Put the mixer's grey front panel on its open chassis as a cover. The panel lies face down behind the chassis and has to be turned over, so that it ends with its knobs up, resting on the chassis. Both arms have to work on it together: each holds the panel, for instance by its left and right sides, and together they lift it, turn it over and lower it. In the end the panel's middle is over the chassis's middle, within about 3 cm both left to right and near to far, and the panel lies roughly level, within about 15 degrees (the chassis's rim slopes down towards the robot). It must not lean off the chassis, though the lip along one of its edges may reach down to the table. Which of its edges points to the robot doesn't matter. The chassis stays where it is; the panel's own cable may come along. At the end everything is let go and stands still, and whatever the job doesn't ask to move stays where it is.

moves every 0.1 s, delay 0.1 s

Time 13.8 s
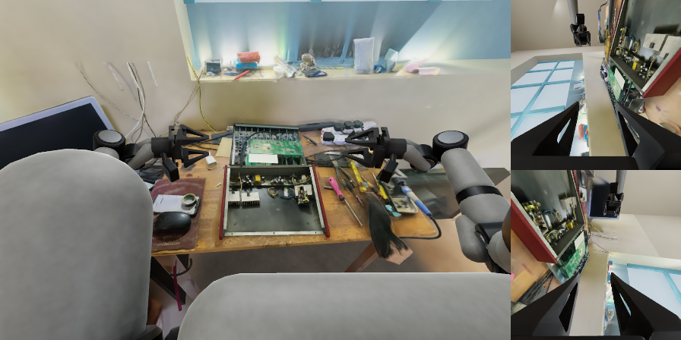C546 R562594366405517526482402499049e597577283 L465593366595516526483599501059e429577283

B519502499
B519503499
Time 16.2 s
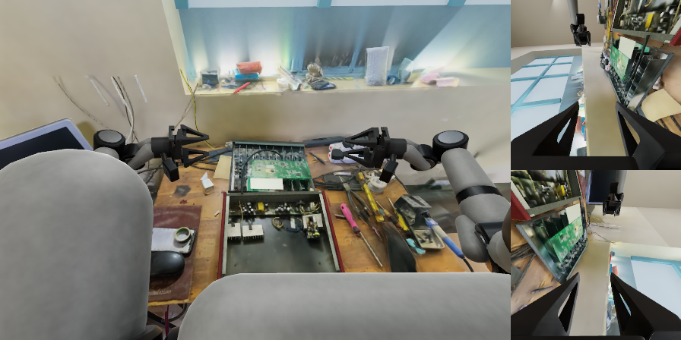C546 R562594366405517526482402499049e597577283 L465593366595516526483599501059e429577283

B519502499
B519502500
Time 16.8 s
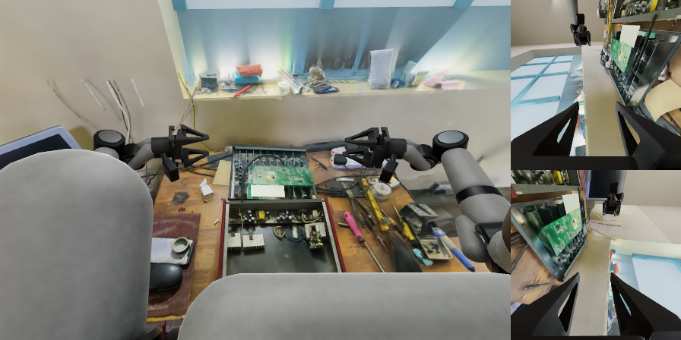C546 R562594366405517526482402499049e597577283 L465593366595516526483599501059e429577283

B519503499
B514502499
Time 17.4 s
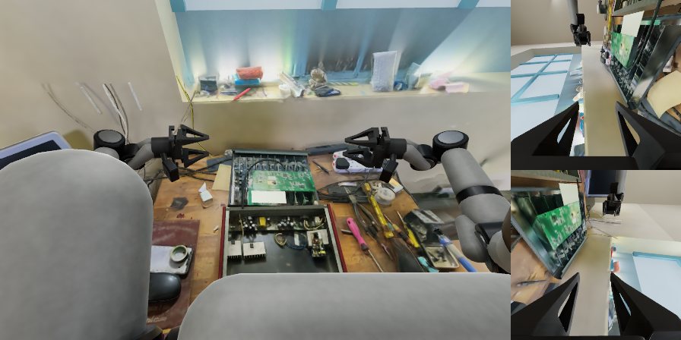C546 R562594366405517526482402499049e597577283 L465593366595516526483599501059e429577283

hold
R498515502500500496489 L501515504500499500460
R495530503500499492489 L503529507500499500460
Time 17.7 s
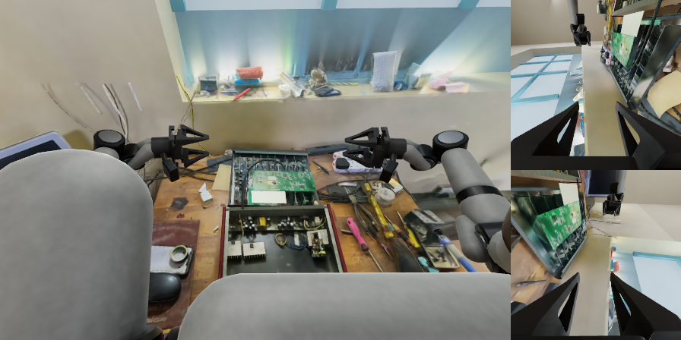C546 R562595366405518526481402499044e597578283 L464594366595517526482598501046e430577283

R494533503500499492494 L503531507500499499470
R493534507500500492500 L505531510501500498490
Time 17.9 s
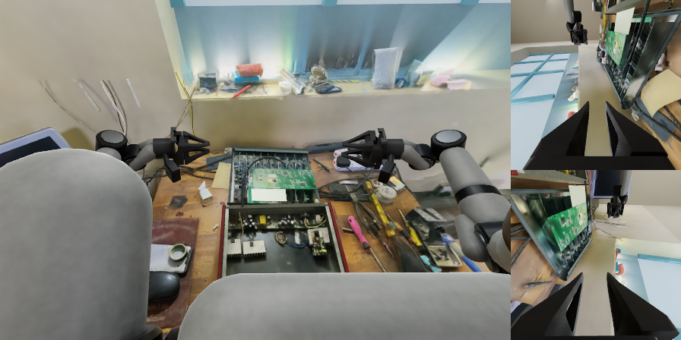C546 R560597366406523524476403501037e597577284 L465596368595518527482598500015e431577284

R490535510501499492500 L505533514500497500500
R494524508501500494500 L503522511502500498500
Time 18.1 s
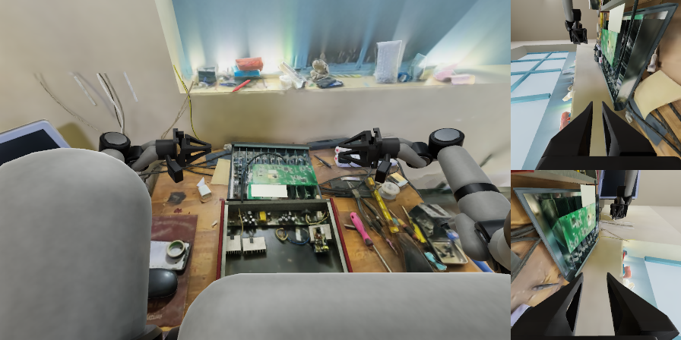C546 R559598368407530523470405500037e597576284 L466597369594518528482598498014e432577285

R495517506501500497500e512513500 L502516509
R497527506501500493500e511513501 L501524511502500500500
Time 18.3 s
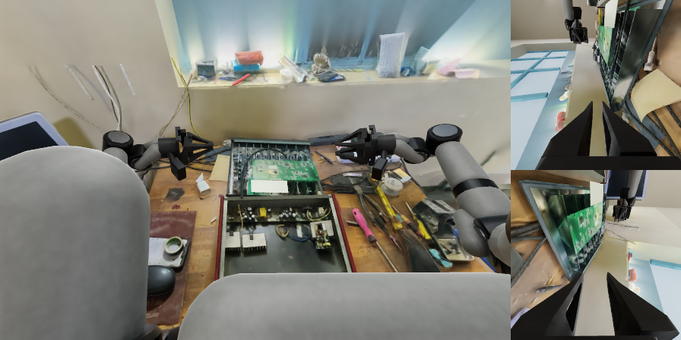C546 R556596368407530522469405500037e598573285 L466595371594517529482598499014e433576287

R499532508502500491500 L503531511501500501500
R497530507501500492500 L504529509
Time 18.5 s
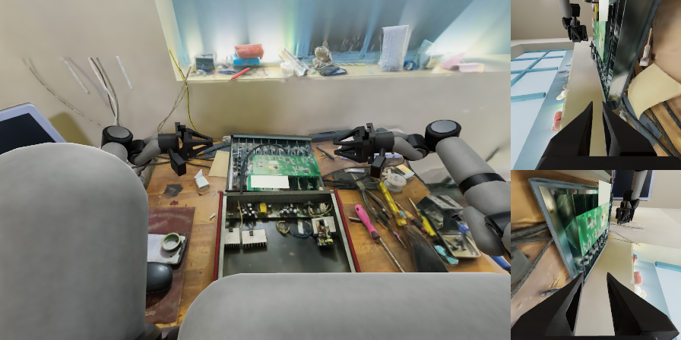C546 R556596369409535523464407499037e599571286 L467595373594519530480598500014e434576289

R497529504500500493500 L502525505501501503500
R500524503501501494500 L500521503501501506500
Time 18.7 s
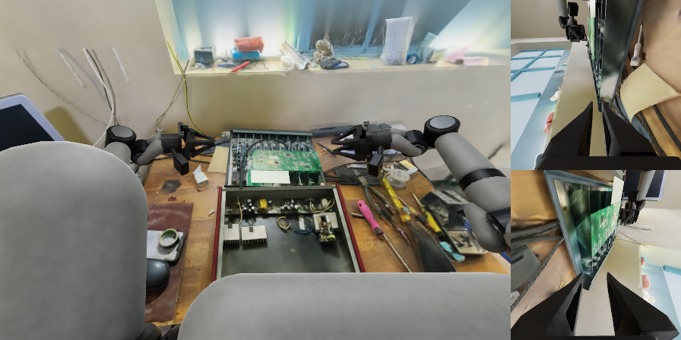C546 R554597370410539522460408500037e600569286 L467596374593521530479598499014e435575290

R503520503502501495500e504506499 L499516502501501507500e492502499
R501514502501500496500e502500500 L501512501500500505500e492497498
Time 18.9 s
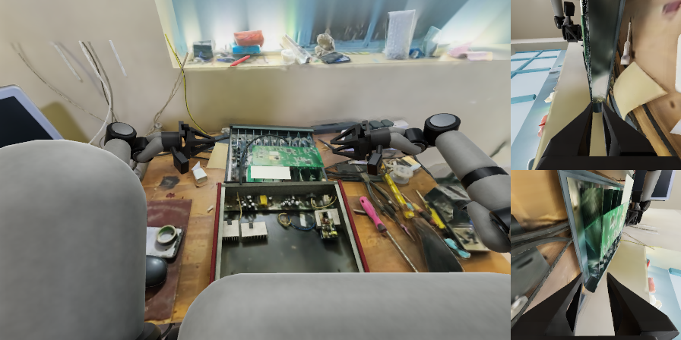C546 R555599370412542523457410498037e600568286 L468598374593525528474597498014e435574290

R501510501 L497506502501500503500
R502506503501501498500 L496505502
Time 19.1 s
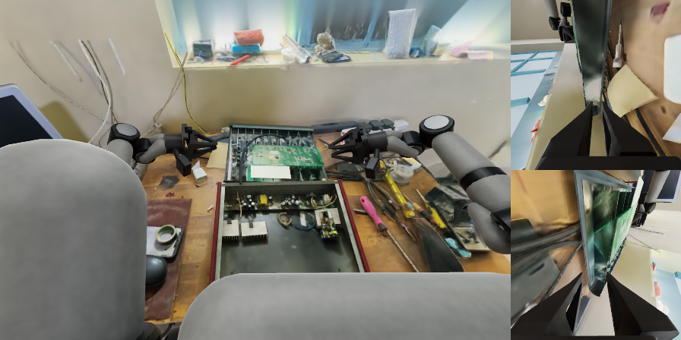C546 R554600370412543522456410498037e600568286 L468598374592527529472596499014e434573290

R502509503501501497500 L499508501501500502500
R502510502500501497500 L500507500
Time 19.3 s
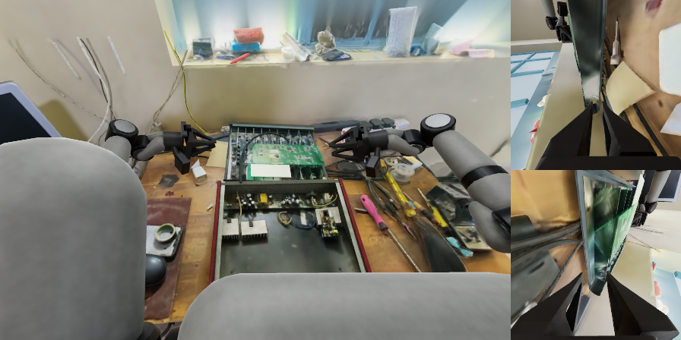C546 R555600370413544522454411498037e600568286 L467599375591530529469595499014e433573290

R500509502500501497500 L501506500501500501500
R500509502 L501506500e498500498
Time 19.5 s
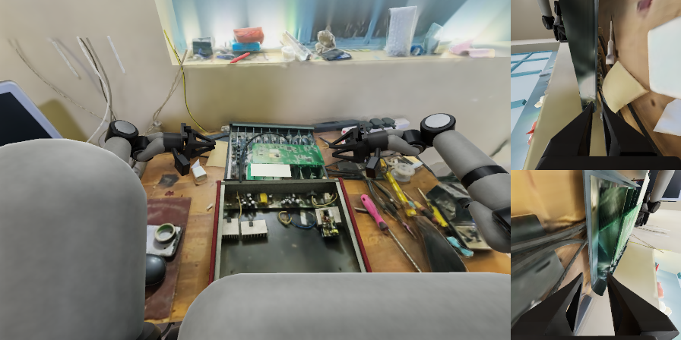C546 R555601370414545523453412498037e600568286 L467600375591531529468595499014e434574289

R500508501 L500503501e497498499
R499504501
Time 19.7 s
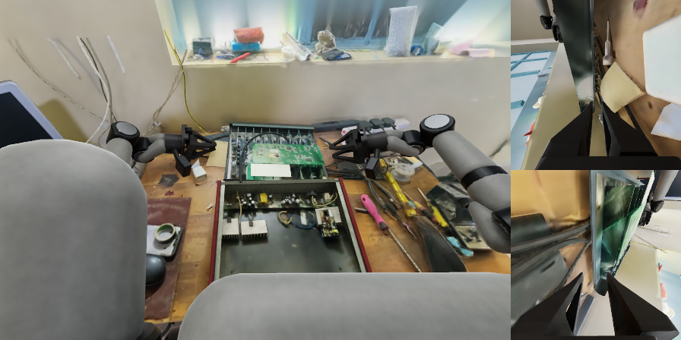C546 R555602370414546523452412499037e600568286 L468601375591530529468595499014e434574289

R500503502e501497500 L498501501e499498499
R502502502e500494500 L499498500e500496499
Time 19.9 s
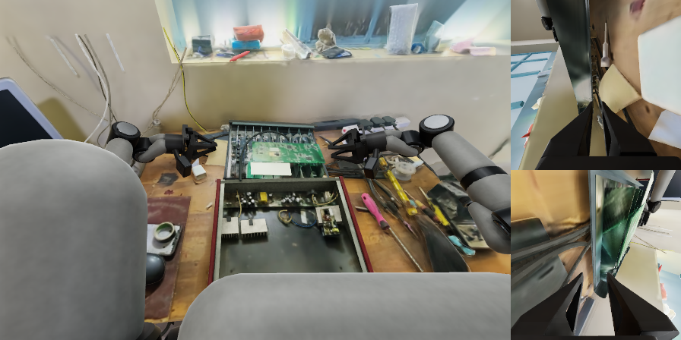C546 R554602370414546522452412499037e601567286 L468600374591531528468595499014e433573289

R502498503 L499497501
R503498503 L498499501
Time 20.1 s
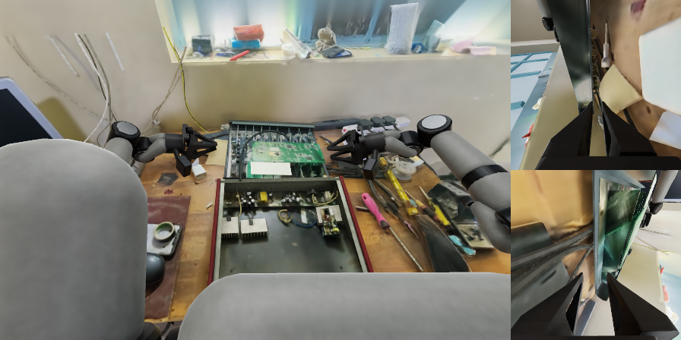C546 R554602370414546522452412499037e601567286 L468600374591530528469595499014e433573289

R501501502
R501501501
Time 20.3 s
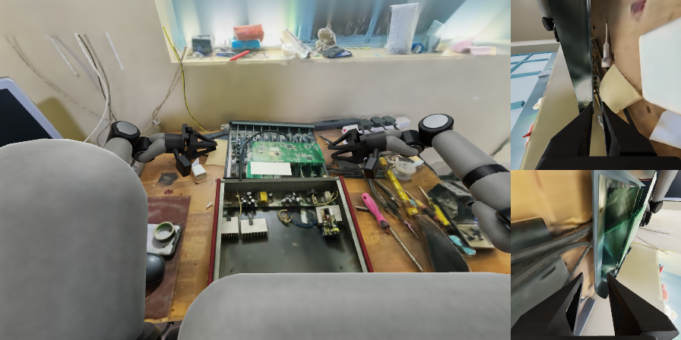C546 R555602370414546522452412499037e601567286 L468599374591530529469595500014e433573289

hold
hold
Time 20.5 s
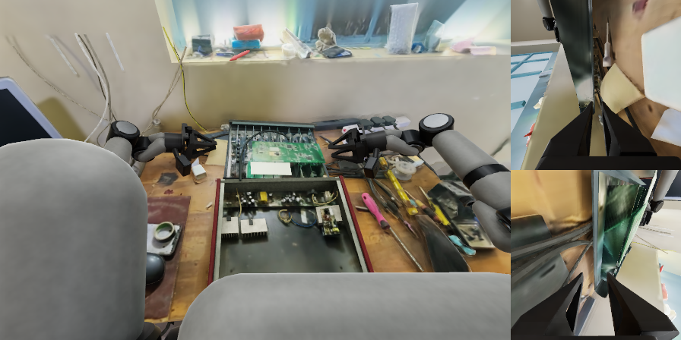C546 R555602371415547523452412499037e601567286 L468599375591530529469595500014e433573289

hold
hold
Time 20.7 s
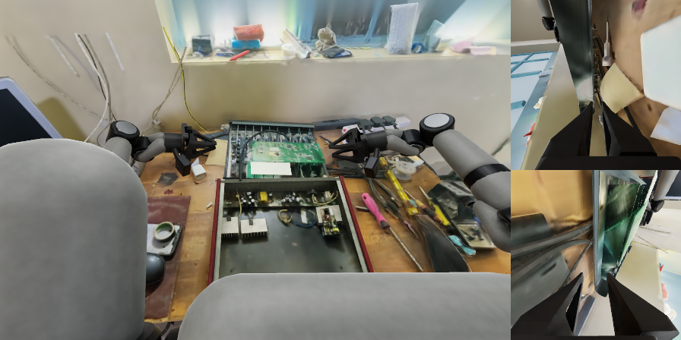C546 R555602371415547523452412499037e601566286 L468599375591530529469595500014e433573289

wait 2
R495502500 L505501500
R490503500 L510502501
R488505500 L512504502
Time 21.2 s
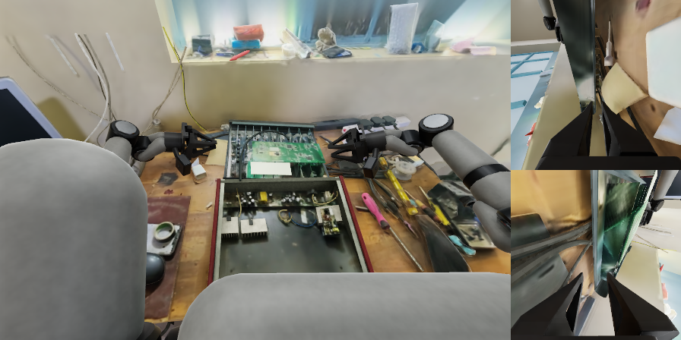C546 R553602371415546523452412499037e601566286 L469598375591530529469595500014e433573289

R488505500 L513505502e499500499
R493504500 L510504501e498499499
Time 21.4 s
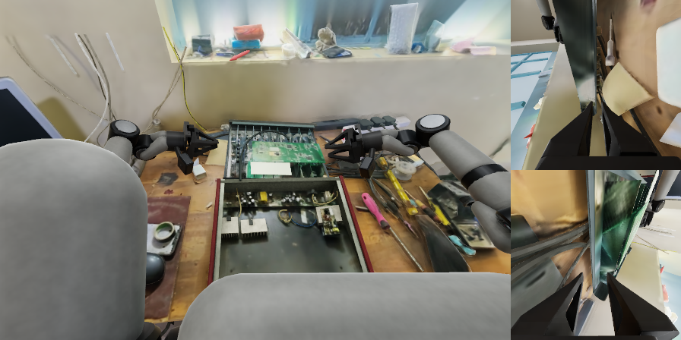C546 R552602371415547524451413499037e601567286 L471598376591529530470595500014e433573289

R492503499 L508504499
R491503499 L504503500
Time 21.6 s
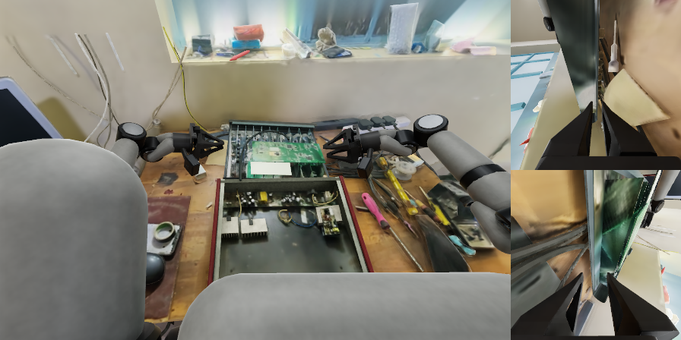C546 R551602371415547524451413499037e601567286 L473600375591529529470595500014e433573289

R490503498 L507502500
R491504498 L507502500
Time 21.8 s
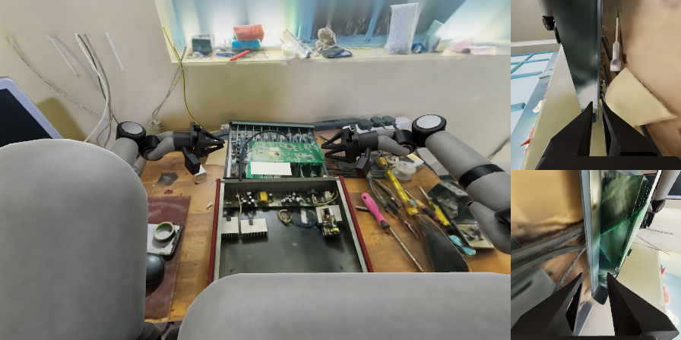C546 R549602371415547523452412498037e601567286 L474598376591529529470595501014e433573289

R492504499 L508504499
R491504498 L509505498
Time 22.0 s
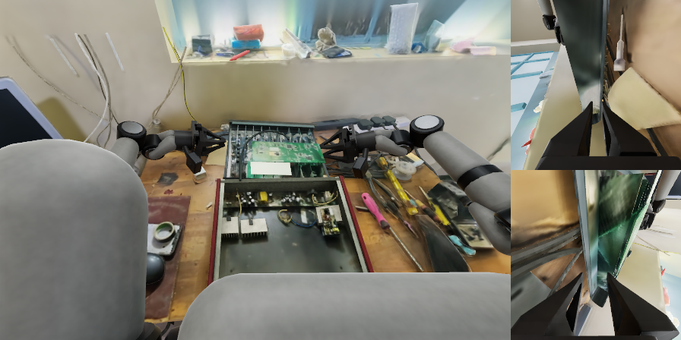C546 R548602371415547523452412499037e601567285 L476598376591529529470595501014e433574288

R493503499e502497499 L506505498
R496503498e502497499 L503505499e497498500
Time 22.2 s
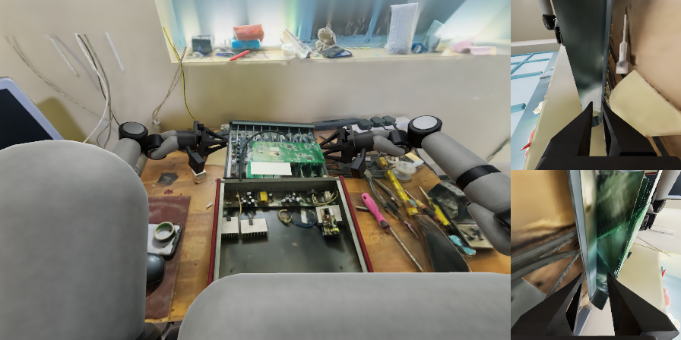C546 R545603371415547523452413499037e601567286 L476598376591529530470595501014e432574288

L503505498e498497500
L502504498
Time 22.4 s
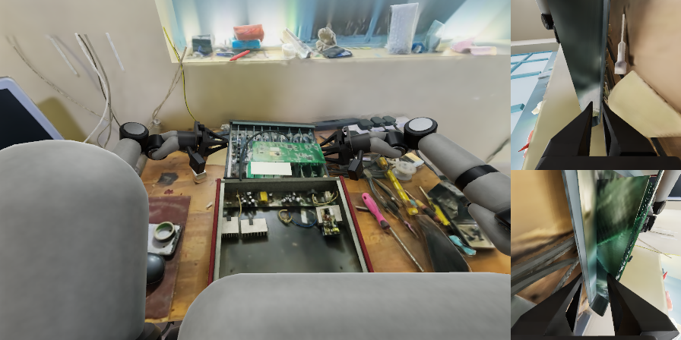C546 R545604370415547523452412499037e601566285 L477599376591530530469595501015e432573288

L501503498
L501503498
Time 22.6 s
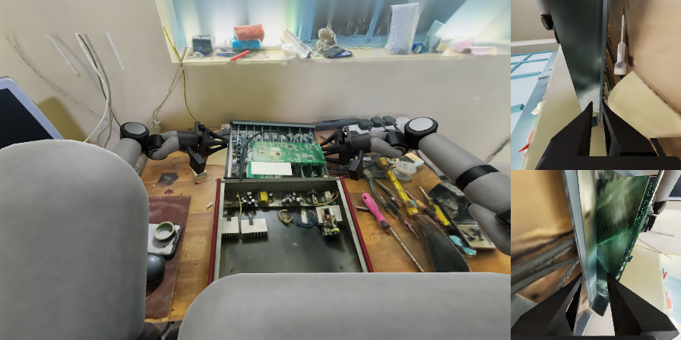C546 R545604370415547523452412499037e601566285 L477599376591530530469595501015e432573288

L501502499
L501502499
L501503499
L501502499
L501502500
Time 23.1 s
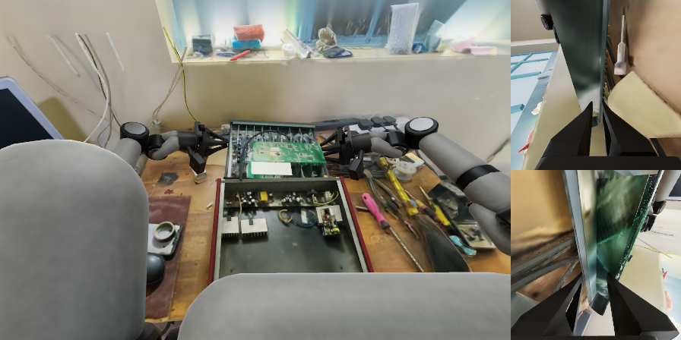C546 R545603371415547523452412499037e601566285 L477599376591530530469595500015e432573288

L501502499
hold
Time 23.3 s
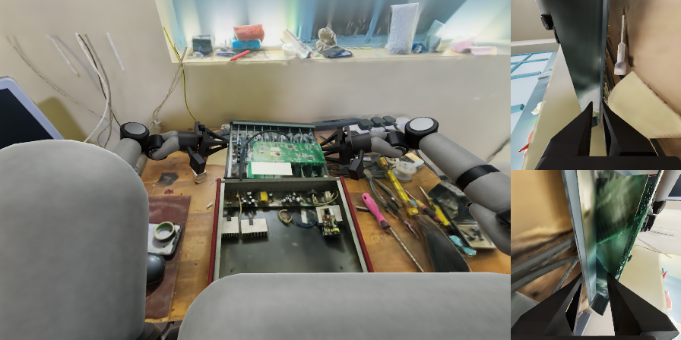C546 R545603371415547523452412499037e601566285 L477599376591529529469595500015e432573288

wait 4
L500504500
L500506500
L501505500
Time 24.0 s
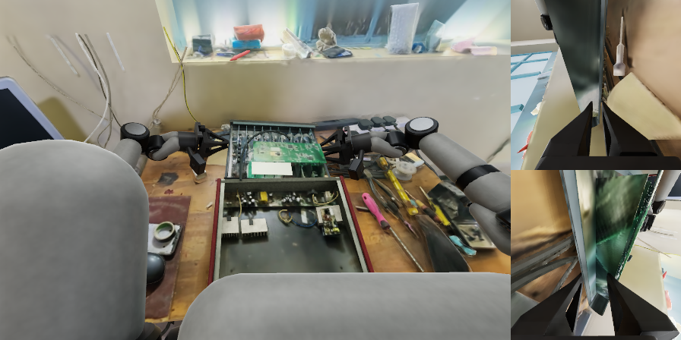C546 R545603371415547523452412499037e601566285 L477600376591531529468595500015e432573288

L504499502
L503498502
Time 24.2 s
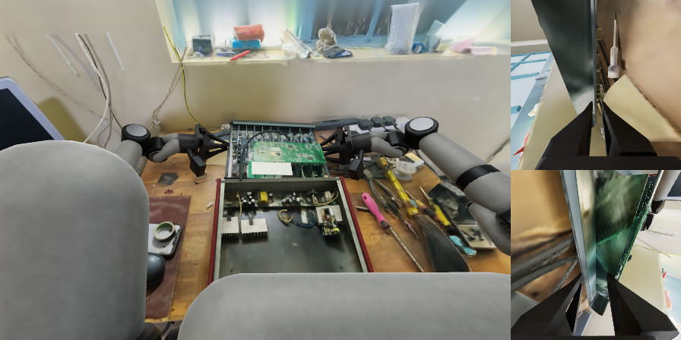C546 R545603371415547523452412499037e601566285 L477601375591531529468595500015e432574288

L502498502
L500499503
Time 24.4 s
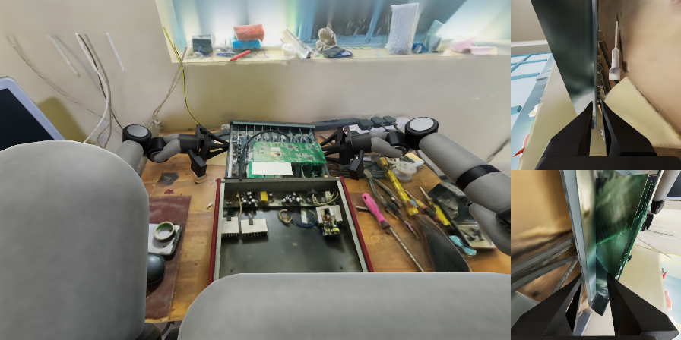C546 R545603371415547523452412499037e601566285 L478601375591530528468595500015e432574288

L500499503
L500498503
L500498503
L499499502
L499499502
hold
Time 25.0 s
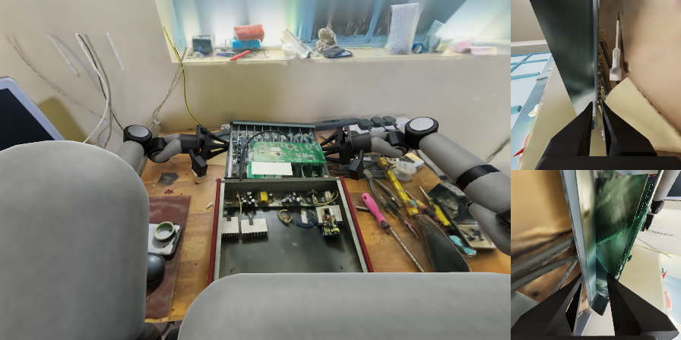C546 R545603371415547523452412499037e601566285 L478601375591530529469595500015e432574288

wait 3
R501501500500500499463 L500501500500500501486
R502501500501500499463 L500501500500500501486
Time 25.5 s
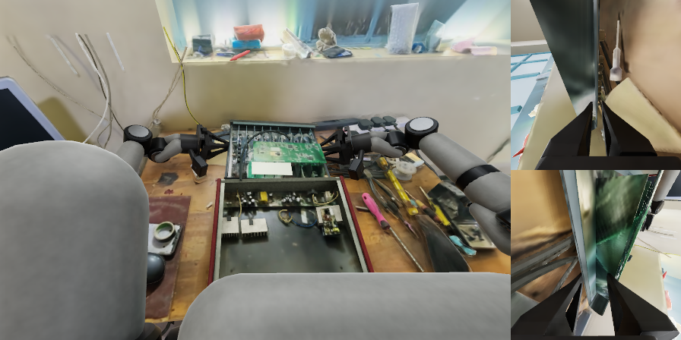C546 R545603371415547523452412499034e601566285 L478601375591529529469595500005e432574288

R503501500500500500467 L498503500
R504501500500500500467 L498502500500500501495
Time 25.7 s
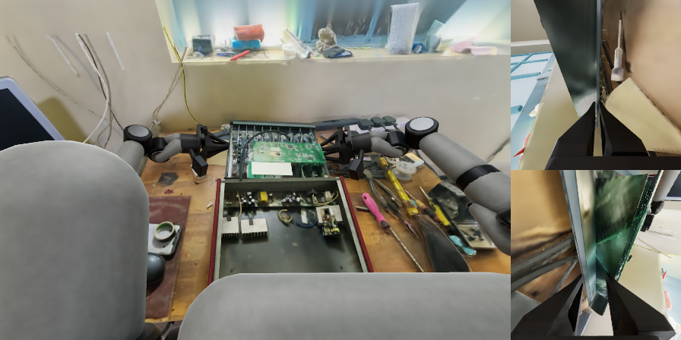C546 R545603370415547523452412498034e601566285 L478601375591530529469595500006e432574288

R504501501500500499467 L499502500499500501495
R504501501 L499502500
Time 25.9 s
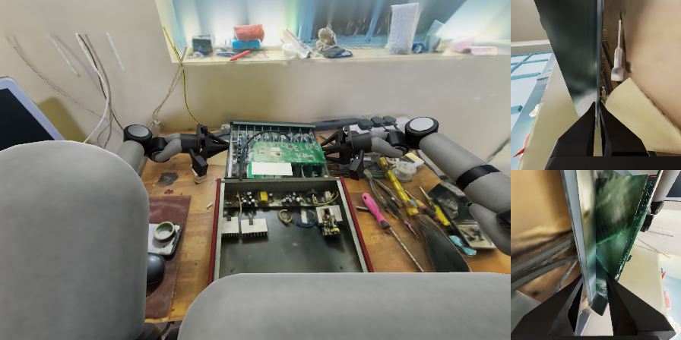C546 R546603370414546523452412498034e601566285 L478601376591530529469595500006e432574288

R504501501
R504501501
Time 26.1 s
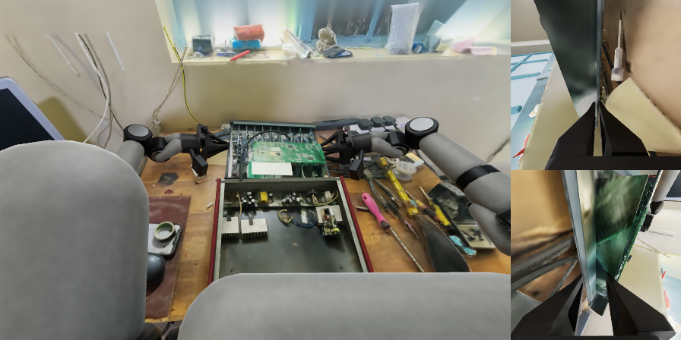C546 R546603370414546523452412498034e601567285 L478601376591530529469595500006e432574288

R503495503 L500496501
R503489505499501500490 L500490503
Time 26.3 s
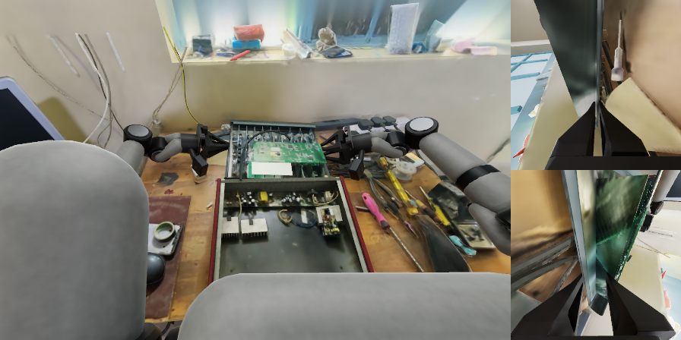C546 R546603370414546522452412499034e601566286 L479601376591531528468595499006e432573288

R502481507498501502490 L500483504498500497495
R502474508497501504490 L499476505497500495495
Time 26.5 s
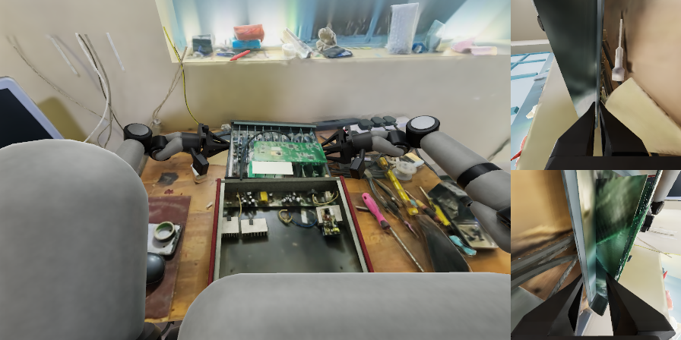C546 R546603371415548521452412502034e601564287 L479601376591532528467594497006e432572289

R501466509494501507490 L499470506494500492495
R500461510493501509490 L497465507493499489495
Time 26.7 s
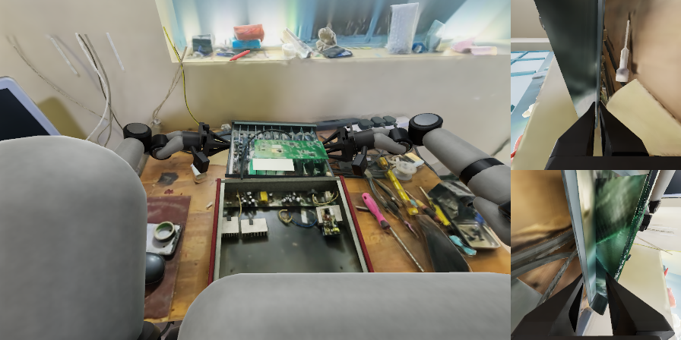C546 R547600371414547519454412508025e601561288 L479599376591532525470595490006e432569291

R498459511492502511475 L498463508493498488495
R494461509491501513493e489469517 L500465507492498487495e501468513
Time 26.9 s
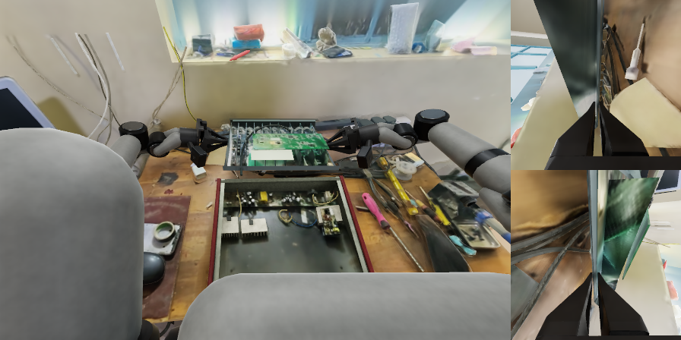C546 R549595372412543517459410516008e600556291 L478595377593528525476595482006e432564293

R494472506496500509493 L500473505496499491495e501477509
R493478506502500505494 L500474506502500494496
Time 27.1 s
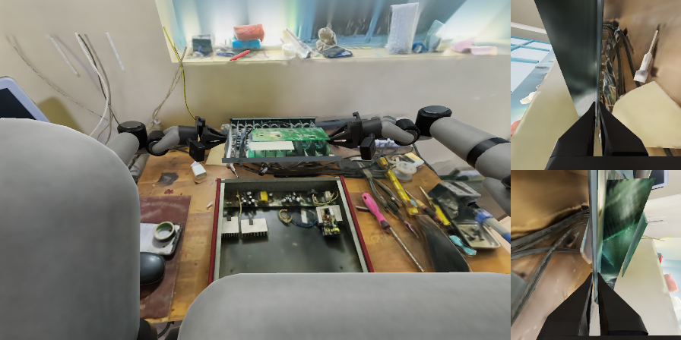C546 R549593372410541515462410522007e598552293 L478595377593527524479595476005e432560295

R493480505503500505494 L500477505504500494496
R494483504503500504494 L501481504504499495496
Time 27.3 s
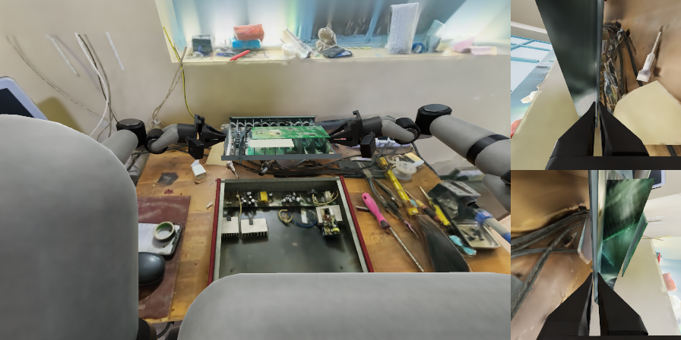C546 R548592373410541515463410521007e598551294 L477593377593527524479595476005e432559295

R496484504503500504494 L502482504503499495496
R495484504503500504494 L503482503503500494496
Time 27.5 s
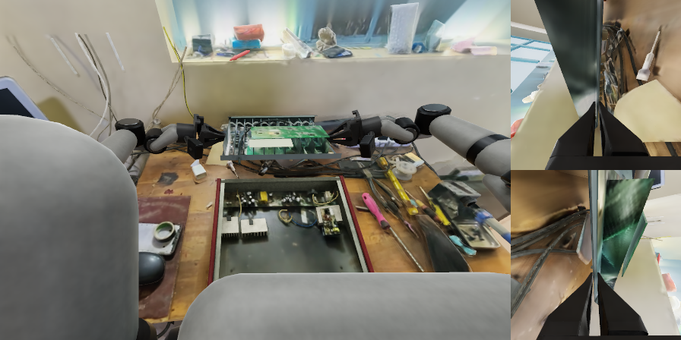C546 R548591373410540515463409521007e598551294 L478592377594526524480595477005e432559295

R496487504502500503494 L501486504502500496496
R497491503 L501491503502500497496
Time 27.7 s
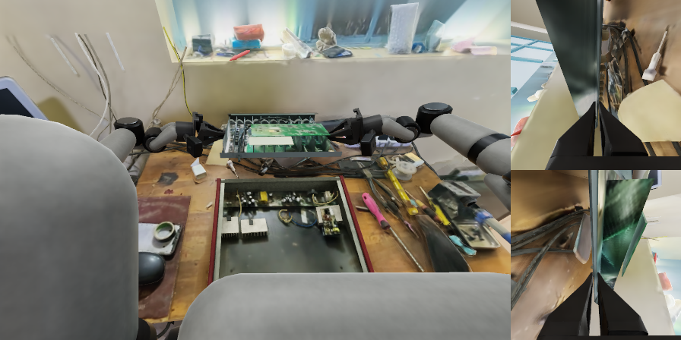C546 R547589373409539516465409520007e598551294 L477590378594523525482596478005e432558295

R499496502 L503495501
R499498500 L503498500
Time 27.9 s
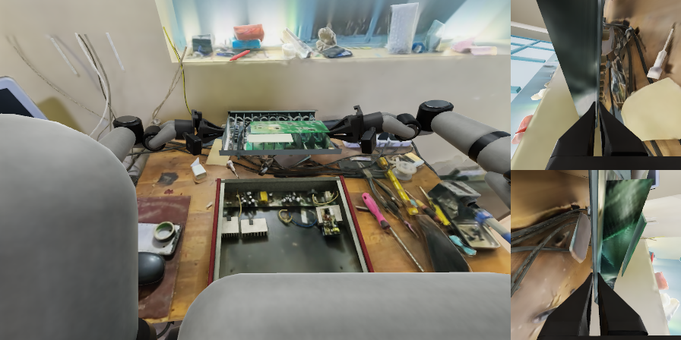C546 R548588374409538516465408519007e598550294 L477589379594522525483596479005e432558295

R498500499 L502500499
L502500499
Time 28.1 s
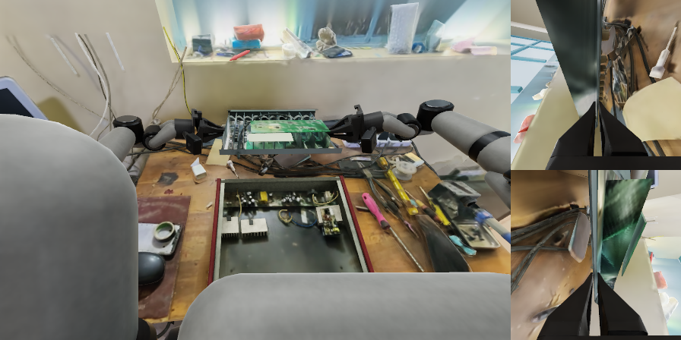C546 R547588374409538516466408519007e598550294 L477589378594522526483596479005e432558295

L502500499
L502500499
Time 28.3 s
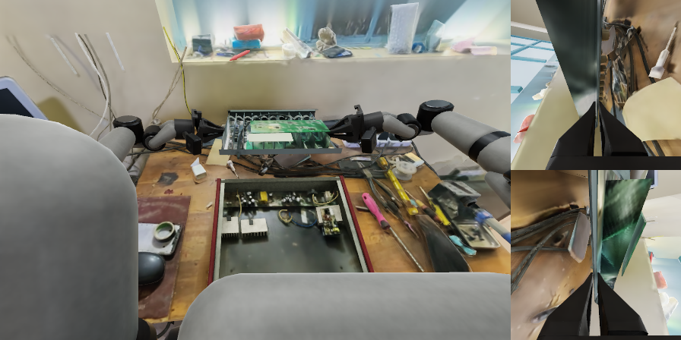C546 R547588374409538516466408519007e598550294 L477589378594522525483596479005e432558295

L502500499
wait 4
R499491500492501503494 L501493499492500498496
R499482499485501506494 L501485498485499497496
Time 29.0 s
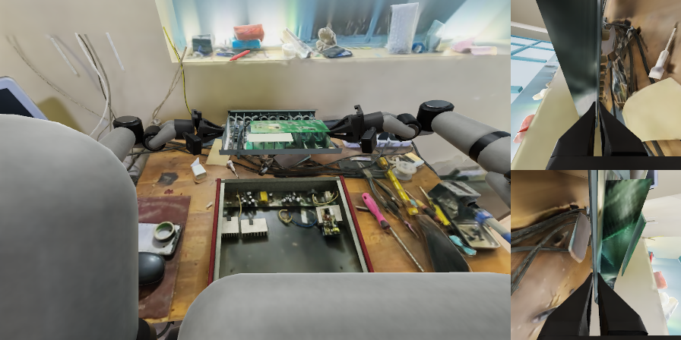C546 R548588373408536516468409525007e597548295 L477588378595520525487596474005e432555296

R499474500484501505494 L500479497484500499496
R495467502485502506495 L498473498485499498496
